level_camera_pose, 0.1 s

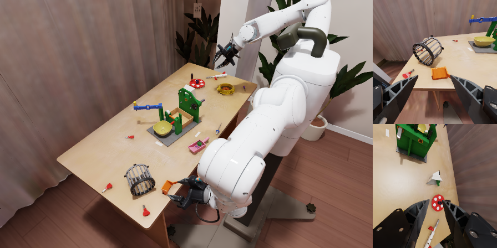R 176 634 1174, -63 78 4, -60 -52 61, 30. L -43 788 437, -79 46 40, 50 11 86, 74. Camera 856, 0 69 72, 100 0 0
R544658544437578504440448561030 L489697359421546540550511586074

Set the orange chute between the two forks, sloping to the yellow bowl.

R544658544437578504440448561029 L489698358422548540548506588075
